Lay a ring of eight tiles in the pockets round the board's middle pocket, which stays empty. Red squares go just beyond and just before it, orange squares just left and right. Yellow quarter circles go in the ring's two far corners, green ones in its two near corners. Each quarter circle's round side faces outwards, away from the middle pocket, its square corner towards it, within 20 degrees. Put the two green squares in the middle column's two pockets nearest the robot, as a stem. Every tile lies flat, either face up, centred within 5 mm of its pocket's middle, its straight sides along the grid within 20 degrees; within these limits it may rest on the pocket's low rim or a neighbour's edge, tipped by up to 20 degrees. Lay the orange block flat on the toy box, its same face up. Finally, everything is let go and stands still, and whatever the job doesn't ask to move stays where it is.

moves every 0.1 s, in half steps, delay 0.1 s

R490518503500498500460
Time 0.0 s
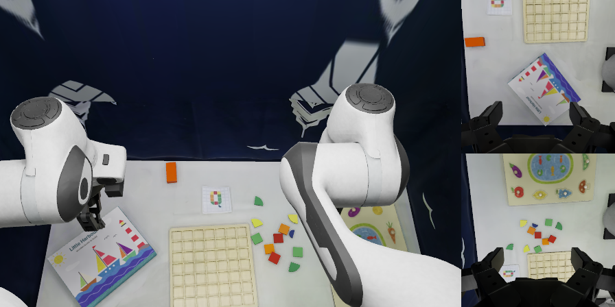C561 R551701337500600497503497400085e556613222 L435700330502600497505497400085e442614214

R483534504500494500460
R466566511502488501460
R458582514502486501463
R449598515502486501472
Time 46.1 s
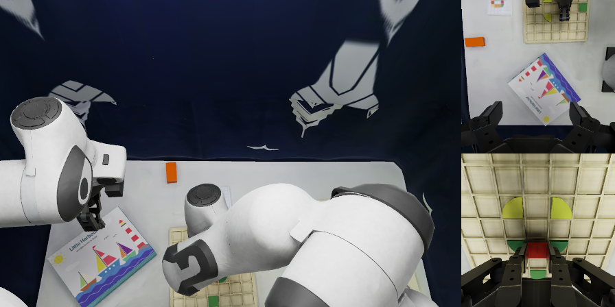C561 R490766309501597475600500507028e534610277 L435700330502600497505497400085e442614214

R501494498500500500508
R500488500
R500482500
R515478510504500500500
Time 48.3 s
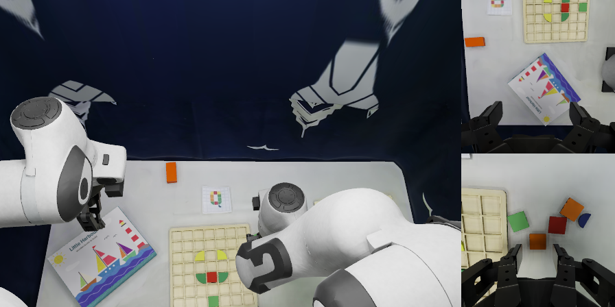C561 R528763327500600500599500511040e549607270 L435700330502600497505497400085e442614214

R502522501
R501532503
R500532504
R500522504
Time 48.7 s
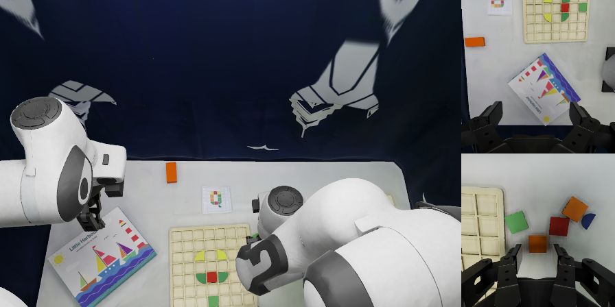C561 R528767327500600500599500511040e547608275 L435700330502600497505497400085e442614214

R502512501
R502506501
hold
hold
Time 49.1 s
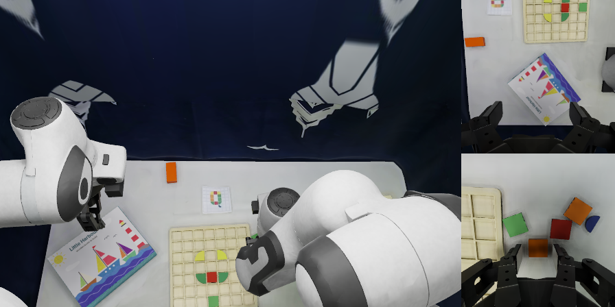C561 R528769327500600500599500511040e546609279 L435700330502600497505497400085e442614214

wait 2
R502500501500500500472
R501500503500500500472
R501500503500498500476
R500500500500498500485
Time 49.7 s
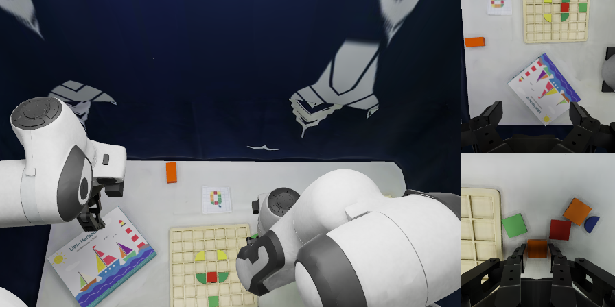C561 R528769327500600501599500512024e546609279 L435700330502600497505497400085e442614214

R501500498500500500488
R501500498500500500488
R501486498500500500488
R501472498
R482460495
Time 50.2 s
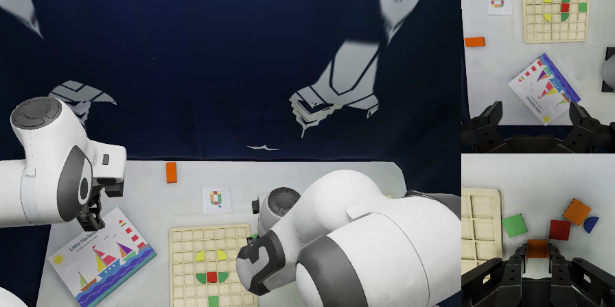C561 R528767327500600501599500512024e546608276 L435700330502600497505497400085e442614214

R464458493
R431472480500504500490
R411482475
R401494467500504500490
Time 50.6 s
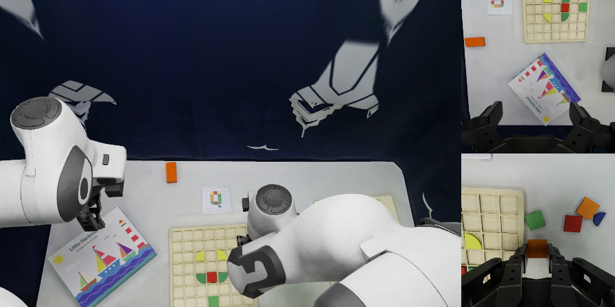C561 R519761325500600501599500511024e547606267 L435700330502600497505497400085e442614214

R402498465500506500490
R420506468
R432510470500504500490
R460518483
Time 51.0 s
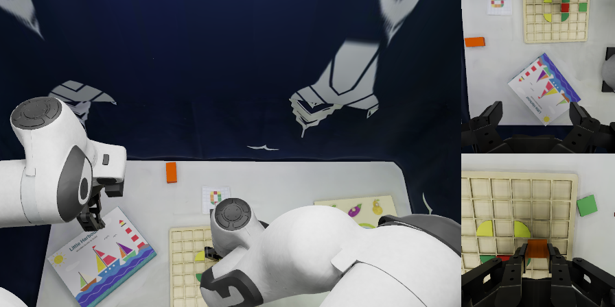C561 R501762318500600501600500508024e543607267 L435700330502600497505497400085e442614214

R474524490
R491526496
R496522500
R499512504
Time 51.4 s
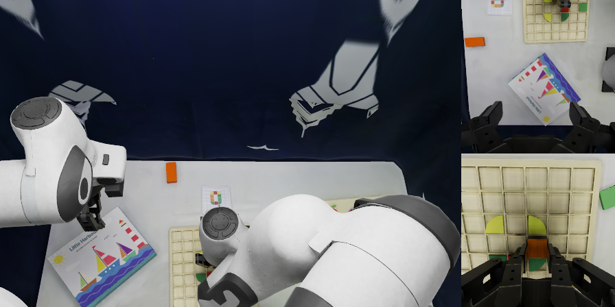C561 R497766315500600501600500507024e539609273 L435700330502600497505497400085e442614214

R499508504
hold
hold
hold
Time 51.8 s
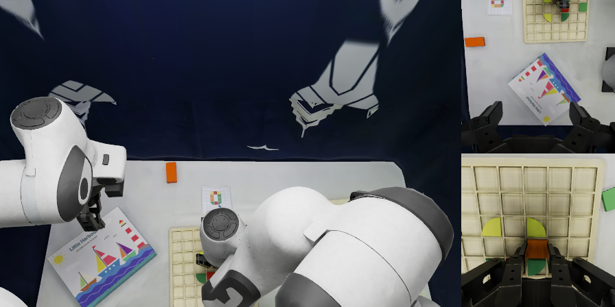C561 R497768316500600501600500507024e538610276 L435700330502600497505497400085e442614214

hold
hold
hold
hold
R500498500500500500516
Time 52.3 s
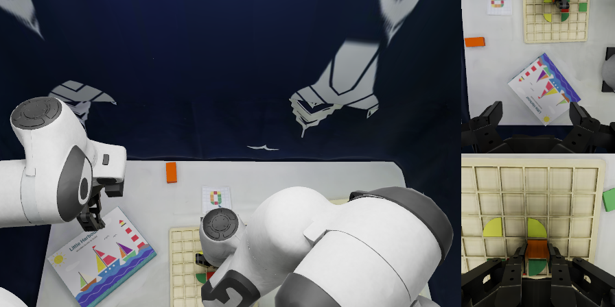C561 R497768316500600501600500507024e537610276 L435700330502600497505497400085e442614214

R500498500500500500516
R500496500500500500516
R501494498500500500508
R501484498
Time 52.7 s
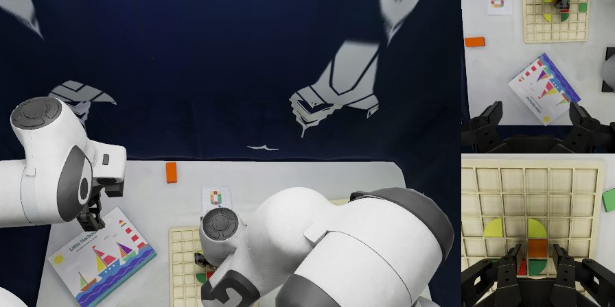C561 R497767316500600501600500507040e538609275 L435700330502600497505497400085e442614214

R501476498
R516472508
R532474518
R560484533
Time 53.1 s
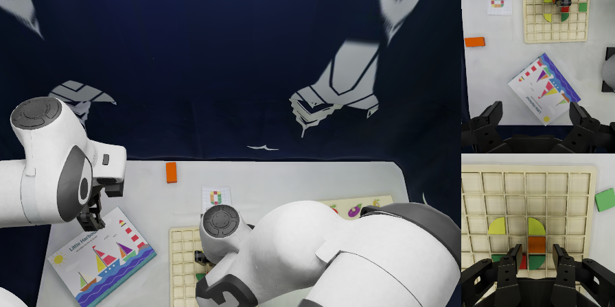C561 R498763317500600501600500507040e541608270 L435700330502600497505497400085e442614214

R574488541498502499500
R590496545
R594498546500502500500
R594500540
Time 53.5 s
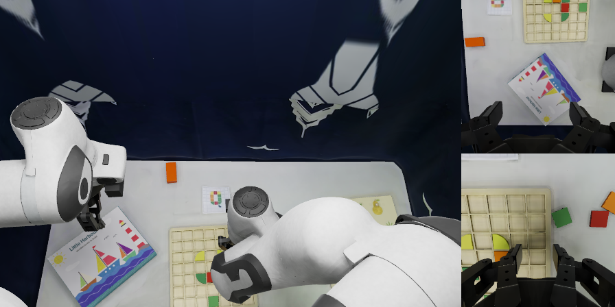C561 R513761325500600501600500505040e546607268 L435700330502600497505497400085e442614214

R592500535500502500500
R574502524
R561504519
R537510510
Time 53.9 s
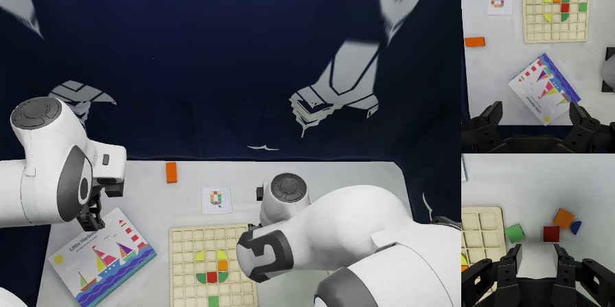C561 R532761332500600501600500504040e550607270 L435700330502600497505497400085e442614214

R525514507
R509512504
R504504501
hold
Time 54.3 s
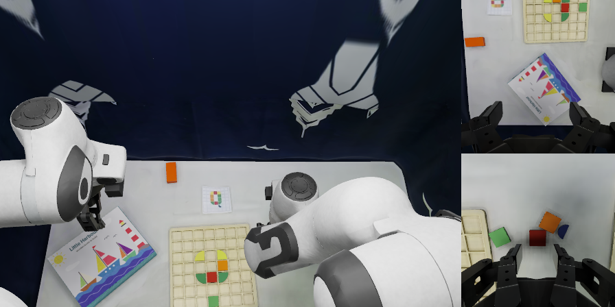C561 R535763333500600501600500504040e550607273 L435700330502600497505497400085e442614214

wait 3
R500510500500502500500
R500522500
R499532502
R499534502
R499522504
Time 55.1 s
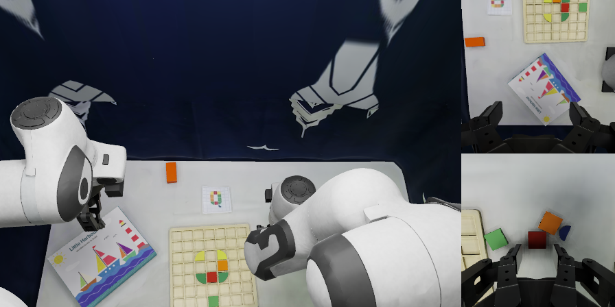C561 R535767333500600500600500503040e549608277 L435700330502600497505497400085e442614214

R499512502
R499504502
hold
hold
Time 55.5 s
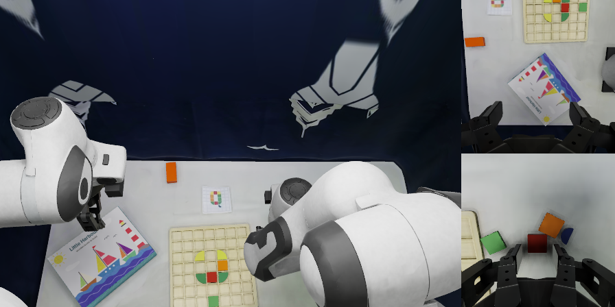C561 R535769333500600501600500503040e548609281 L435700330502600497505497400085e442614214

hold
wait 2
R499500502500500500472
R499500502500500500472
R499500502500500500475
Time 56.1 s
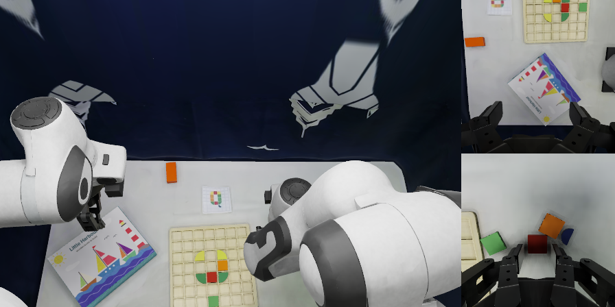C561 R535769333500600501600500503032e547610281 L435700330502600497505497400085e442614214

R500500500500500500484
R500500500500500500489
R500500500500500500488
R500486500500500500488
R500472500
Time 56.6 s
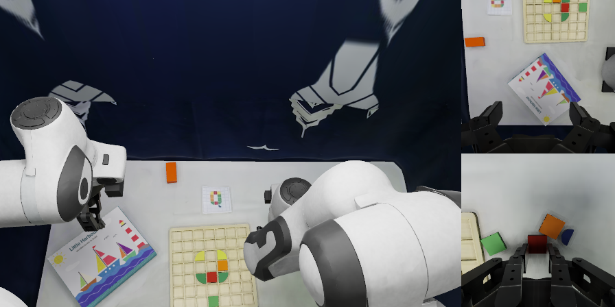C561 R535769333500600501600500503023e548609280 L435700330502600497505497400085e442614214

R482460495
R464460488
R429474479
R407482475500498500490
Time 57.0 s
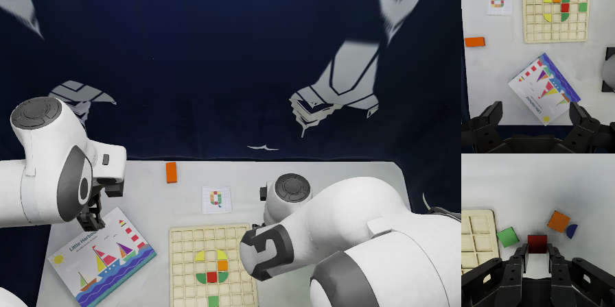C561 R530763332500600501600500503023e549607272 L435700330502600497505497400085e442614214

R391492471
R387496472
R391500471500498500490
R395502473
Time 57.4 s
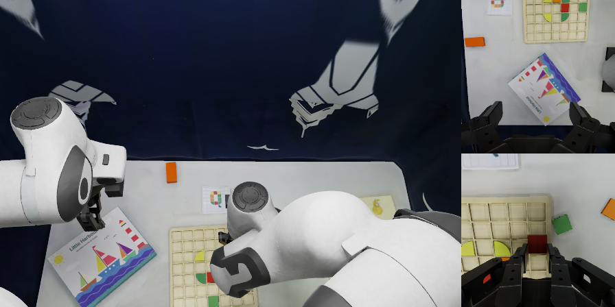C561 R508761326500600501600500505024e544607270 L435700330502600497505497400085e442614214

R416504479
R432506483500498500490
R459516491
R472522494
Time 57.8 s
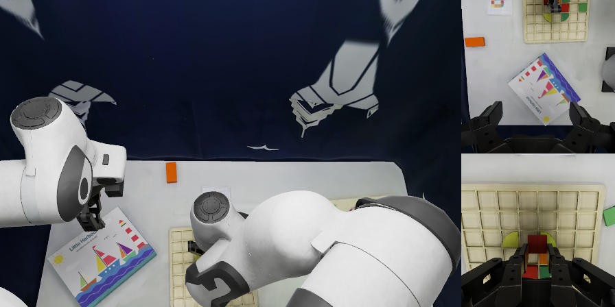C561 R491762321499600501600501507024e539609273 L435700330502600497505497400085e442614214

R489522500
R497518501
R501508503
R501506503
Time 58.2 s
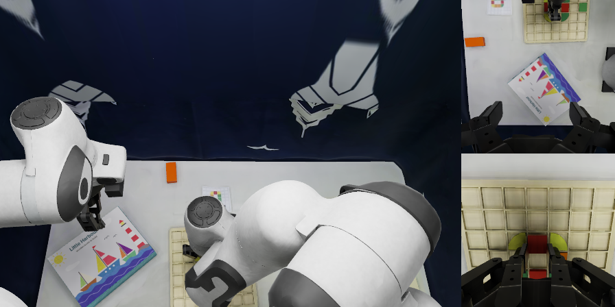C561 R489766321499600500600501507024e536611278 L435700330502600497505497400085e442614214

R499504502
hold
hold
hold
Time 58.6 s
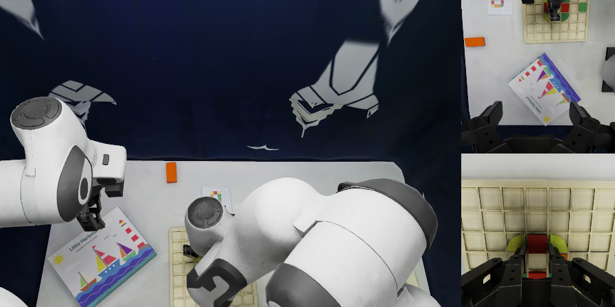C561 R489767321499600500600501507024e535611279 L435700330502600497505497400085e442614214

hold
R500498500500500500516
R500498500500500500516
R500494500500500500516
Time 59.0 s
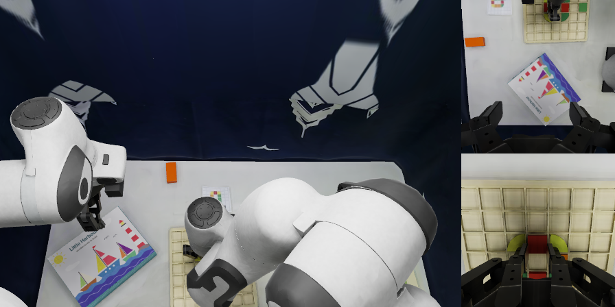C561 R489767321499600501600501507032e535611279 L435700330502600497505497400085e442614214

R501492498500500500508
R501486498
R501480498
R519476507498490499500
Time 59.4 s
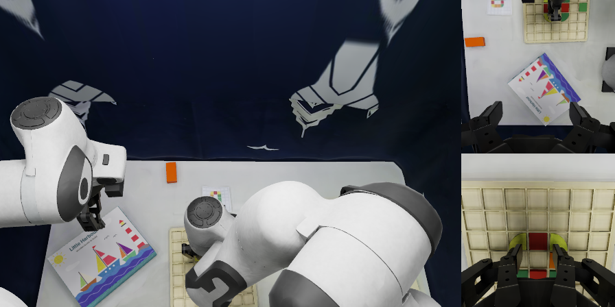C561 R489765321499600501600501507040e536610277 L435700330502600497505497400085e442614214

R536476512498480499500
R565486525500466500500
R579492530500454500500
R595498536500446500500
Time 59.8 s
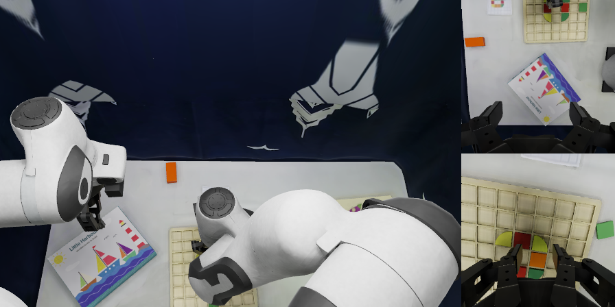C561 R497761325500600501597500526040e541608272 L435700330502600497505497400085e442614214

R600498540500442500500
R602500541500442500500
R600500540500442500500
R596500541500444500500
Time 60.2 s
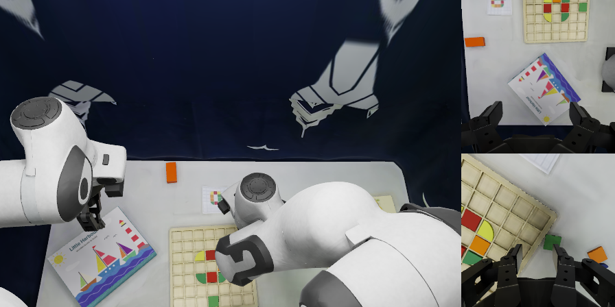C561 R517761333500600500577500564040e546607272 L435700330502600497505497400085e442614214

R593500537500448500500
R577502529500456500500
R561504525500464500500
R537512516498476499500
